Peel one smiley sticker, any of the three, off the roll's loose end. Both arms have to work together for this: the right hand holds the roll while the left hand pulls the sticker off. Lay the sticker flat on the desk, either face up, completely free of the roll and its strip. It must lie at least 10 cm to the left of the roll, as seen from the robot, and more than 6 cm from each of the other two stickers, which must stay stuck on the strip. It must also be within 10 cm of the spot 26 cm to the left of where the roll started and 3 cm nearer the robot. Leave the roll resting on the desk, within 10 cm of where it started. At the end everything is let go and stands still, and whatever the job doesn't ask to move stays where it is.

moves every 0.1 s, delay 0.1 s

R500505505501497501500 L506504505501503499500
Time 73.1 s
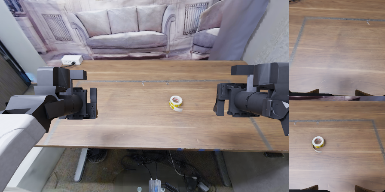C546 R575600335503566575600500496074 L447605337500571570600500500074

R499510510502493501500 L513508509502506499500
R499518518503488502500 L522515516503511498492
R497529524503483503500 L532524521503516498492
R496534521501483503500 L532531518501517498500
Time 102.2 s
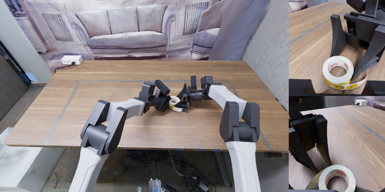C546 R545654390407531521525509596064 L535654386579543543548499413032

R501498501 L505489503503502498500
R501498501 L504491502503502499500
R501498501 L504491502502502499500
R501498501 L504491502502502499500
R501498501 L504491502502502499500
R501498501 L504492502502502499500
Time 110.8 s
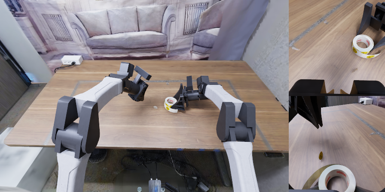C546 R540655389407532517521510597064 L499639385556571543561500421013

R504501501 L505500494498497501500
R504503501 L509500494498494501500
R504503501 L516500492497487502514
R504503501 L520499493497482503514
R504503501500501500514 L521498494498477503516
R504503501500501500511 L520496496499475503507
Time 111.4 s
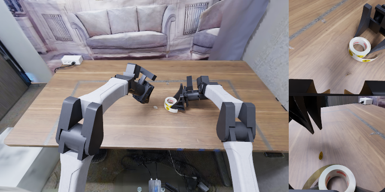C546 R540655389407532517521510597064 L507640382550574545569498427030

R504502501500501500510 L515496499500473503515
R504503501 L512496501501472503508
R509499500 L509497505503475502507
R514496499 L508498508506479500500
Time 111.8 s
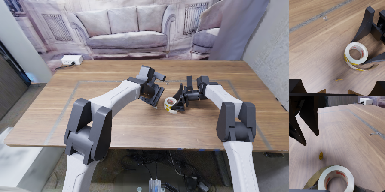C546 R540655389407532517521510597073 L515641379539576552582498442046

R520491498 L507502512508483498500
R526486497 L506507512509485498500
R527484495500503500500 L502513508507489499500
R524486493499503501500 L498514504504492500500
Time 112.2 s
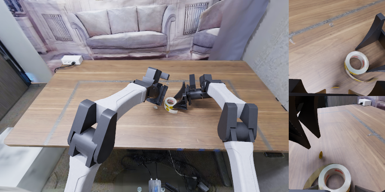C546 R546651390407532519523507597073 L518641381534571561588500452046

R519487491498502501500 L497511504504494500500
R514480493 L496509504503495500500
R510478495 L496509502502495500500
R509476498503501501500 L495510501502496501500
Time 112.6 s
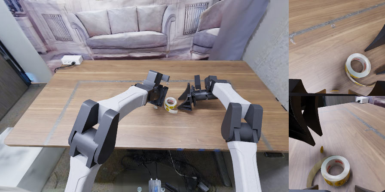C546 R550651387408533519524511596073 L519642382534569564589500454046

R510478498 L495511500501496501500
R511478498 L495512499501496501500
R512475498 L495512499501496501500
R512473499503502501500 L495513499501496501500
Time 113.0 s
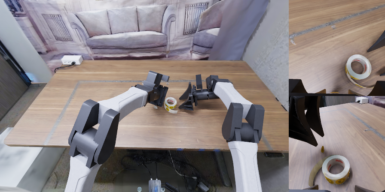C546 R551651387408533519525512596073 L519643383534568565589500454046

R510474501504501501500 L495511498501496501500
R507477500504501501500 L495509499501496502500
R505476501504501501500 L495508498500497502500
R504478501504501501500 L496507498500497502500
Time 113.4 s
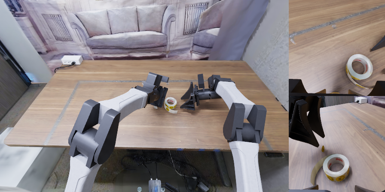C546 R553650386408533520525513596073 L519644383534568566589500455046

R504478501504501501500 L496507498500497502500
R504478501504501501500 L496507498500497502500
R505477502505501501500 L496507498500497502500
R505476502505501501500 L496507498500497502500
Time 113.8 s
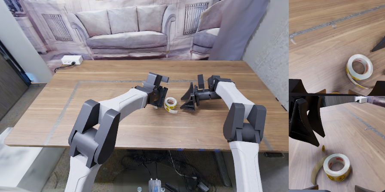C546 R553651386408533520525513596073 L519644383534568566589500455046

R505476503505501501500 L496507498500497502500
R505475503505501501500 L496507498
R505475503505501501500 L497507498
R505475503505501501500 L498504499
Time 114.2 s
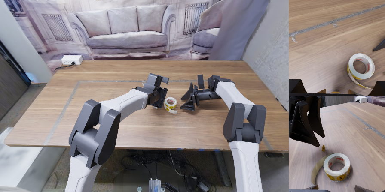C546 R553651386408533520525514596073 L518645383531568566590501456046

R505475503505501501500
R505475503505501501500 L499502499
R504476503505501501500 L499502499
R503480502504500501500 L499502499
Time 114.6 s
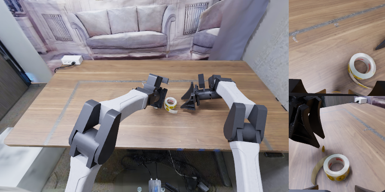C546 R554647387408533521526511596073 L518645383531568566590501457046

R501489501
hold
R499503498
R499503499
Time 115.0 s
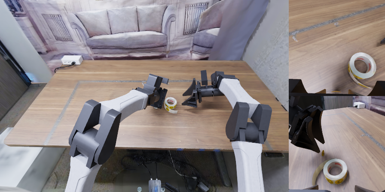C546 R554644387408532522526509596073 L518645383531568566590501457046

R499503499
R499503499
R499503499
R499503499
R499503499
R499503499
R499503499
R499503499 L500501500502500499500
R499503499 L500503501503500498500
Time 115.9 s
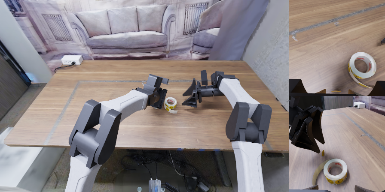C546 R554644387408532522526509596073 L518646383531568566590501457046

R499503499 L500504501505499498500
R499503499 L502499503506499497500
R499503499 L503494506508499496500
R499503499 L505490508510500495500
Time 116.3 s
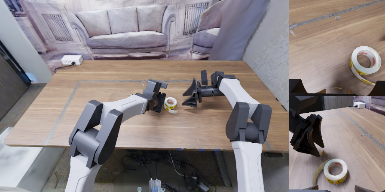C546 R554644387408532522526509596073 L517652381530568567591502458046

R499503499 L505489508510500495500
R499503499 L504488508510500495500
R499503499 L505486508511500495500
R499503500 L505485508511499494500
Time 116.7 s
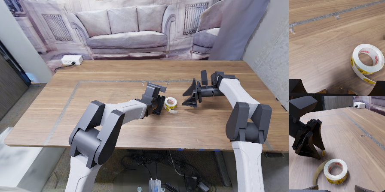C546 R554644387408532522526509596073 L517655381532563571591501458046

R499503500 L505487508511499495500
R500503500 L505489507510500495500
R500504500 L504489506507500497500
R500504500 L503489505505500498500
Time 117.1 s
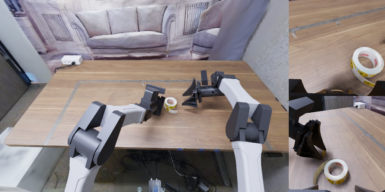C546 R554644387408532522526509596073 L517655382533557575591501459046

R500503501 L503489504503500499500
R500503501 L503490503503500499500
R500504501 L502491502
R500506500 L502492502
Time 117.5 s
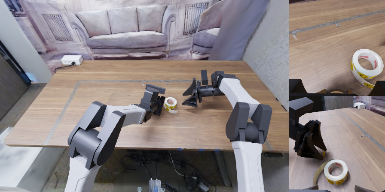C546 R554643387408532522526509596073 L517654383533555577591501459046

R500507500 L502492502
R500507500 L501493502
R500507500 L501493501
R499507500 L501493501
R499507500 L501493501
R500507500 L501493501
R500507500 L501493501
R500507500 L501493502
R500507500 L501493502
R499507500 L501493501
R499507500 L501493501
R500507500 L501493501501501499495
R500507500 L501493501501501499495
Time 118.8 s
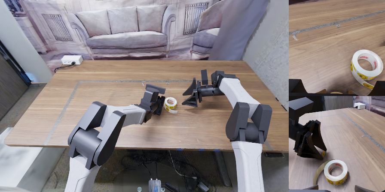C546 R554643387408532522526509596073 L518654383534554577591501459045

R499507500 L501493501501501499493
R499507500 L501493501501501499493
R500507500 L501493501501501499493
R500507500 L501493501501501499493
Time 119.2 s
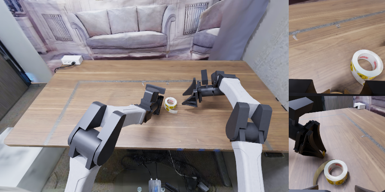C546 R554643387408532522526509596073 L518654383534554577591501459031

R499507500 L501493501501500499493
R500507500 L501493501501500500493
R500507500 L501493502501500500493
R500507500 L501493501501500500495
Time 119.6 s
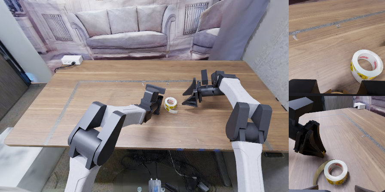C546 R554643387408532522526509596073 L518654383534554577591501459023

R499507500 L501493501501500499493
R500507500 L501493501501501499495
R500507500 L501493501501501500495
R500507500 L501493501501500500507
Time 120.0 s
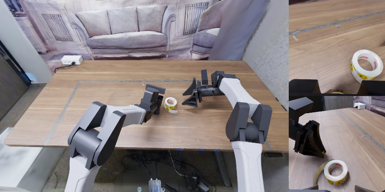C546 R554643387408532522526509596073 L518654383534554577591501459022

R499507500 L501493502
R500507500 L501493501
R500507500 L501493501
R500507500 L501493501
R500507500 L501493501
R499507500 L501493501
R500506500 L501494501
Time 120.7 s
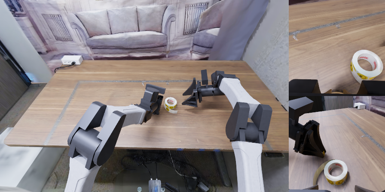C546 R554643387408532522526509596073 L518654383534554577591501459022

R500507500 L501496501
R500507500 L501498501
R499506500
R499507500
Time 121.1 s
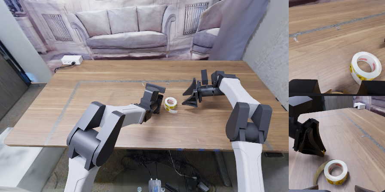C546 R554643387408532522526509596073 L518653383534553577591501459022

R500507500
R500507500 L497494500498500501500
R500507500 L493489500496500502500
R500506500 L487481501494501503500
R500506500 L483473503493500503500
R500506500 L475473503490500504500
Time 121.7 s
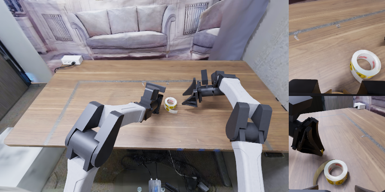C546 R554643387408532522526509596073 L517650382532558575591502459022

R500506500 L467479502486501506500
R500507500 L458492498482501508500
R499507500 L453504492478502510500
R499507499 L451513486475503511500
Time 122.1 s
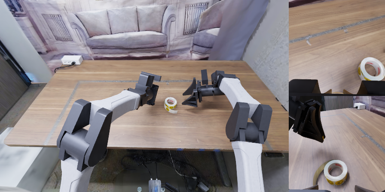C546 R554642387408532522526508596073 L507640386528565570592502461022

R499507499 L452516484474503511500
R500507499 L456523485474504510500
R500507499 L460534484472504510500
R499507499 L465548482472504510500
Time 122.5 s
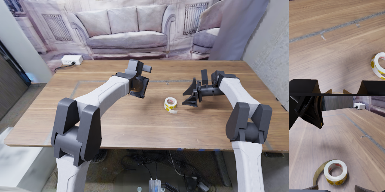C546 R554642387408532522526508596073 L494633387523576561592503462022

R500507499 L470555479472503510500
R500507499 L478551479477503507500
R500507499 L483544483480503506500
R499507499 L485537488484503504500
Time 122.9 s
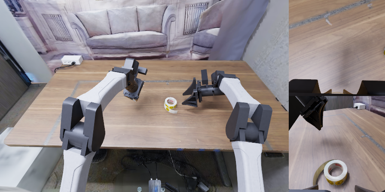C546 R554642387408532522526508596073 L488641383517587547592503460022

R499507499 L487533494486502503500
R500507499 L487532494487502503500
R500507499 L489534494486501503500
R499507499 L490536493485501504500
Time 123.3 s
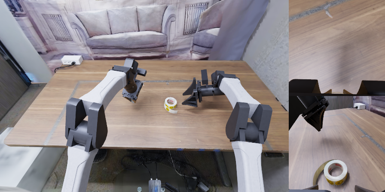C546 R554642387408532522526508596073 L486642384516589542591503459022

R499507499 L492537492485501504500
R499507499 L491538490485501504500
R500507499 L490535487486501504500
R500507499 L490532488488501503500
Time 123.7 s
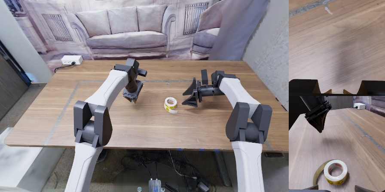C546 R554642387408532522526508596073 L486645385514592537591502459022

R499507499 L491529490490501502500
R499507499 L492526493492501502500
R500507499 L493526496493501502500
R500507499 L493526496493501501500
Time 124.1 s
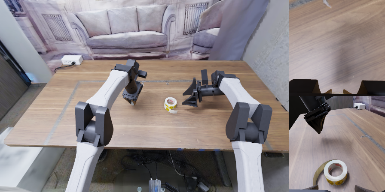C546 R554642387408532522526508596073 L485645383513593534591502459022

R499507499 L493527496493501501500
R499507499 L493528496493500501500
R500507499 L493528496493500501500
R500507499 L493528496493500501500
R500507499 L493528496493500501500
R499507499 L493528496493500501500
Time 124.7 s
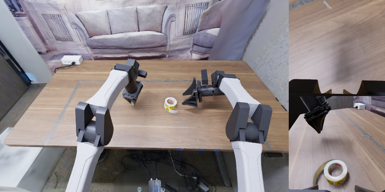C546 R554642387408532522526508596073 L485646383513593534591502459022

R499507499 L494526496493500501500
R500507499 L495518496495501501500
R500507499 L498507498
R500507499 L501498500
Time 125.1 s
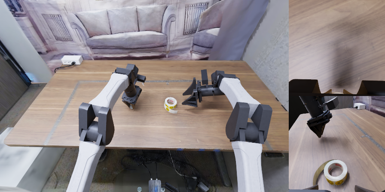C546 R554642387408532522526508596073 L483653382511595528591501459022

R500507499 L502497500
R500507499 L502497500
R500507499 L503497500
R499507499 L502497501
R500507499 L502497500
R500507499 L502497500
R500507499 L502497500
R499507499 L503497501
R499507499 L502497500
R500507499 L502498501
R500507499 L503499501
R500507499 L503499501
R500507499 L502499501
R500507499 L503499501
R499507499 L503499501
R499507499 L503499501501501499520
R500507499 L502499501501501499520
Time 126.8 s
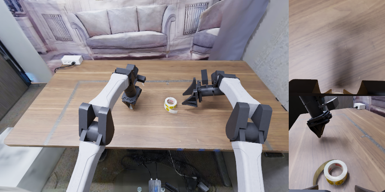C546 R554642387408532522526508596073 L483653382511596528591501459029

R500507499 L503499501501501499513
R499507499 L503499500
R500507499 L503499501
R500507499 L502499501
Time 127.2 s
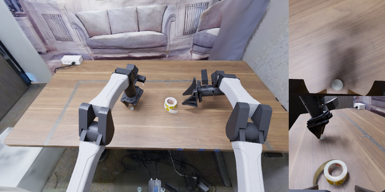C546 R554643387408532522526509596073 L483653382511596527591501459043

R500507499 L503499501
R499507499 L503499501
R499506499 L503499501
R500506499 L502493499
R500506499 L501487497
R499506499 L499479494
R500506500 L498471490502501498500
R499505499 L495462484505500497500
R500505500 L493452481509500496500
R500504500 L494446490514500494500
R500503500 L498446502518500493500
